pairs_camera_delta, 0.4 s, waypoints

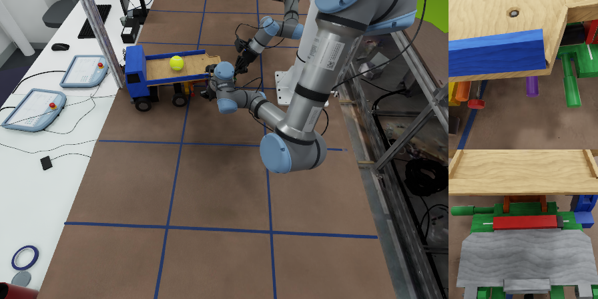R 56 -411 1426, -55 56 62, -18 -81 56, 0. L -70 -257 1322, -23 18 96, 97 -5 24, 0. Camera 998, 0 -57 -82

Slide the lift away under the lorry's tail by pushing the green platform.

R: position x=-28 y=+3 z=-4 rotation rx=-0.1 ry=-0.2 rz=+0.3 | L: position x=+0 y=+0 z=+0
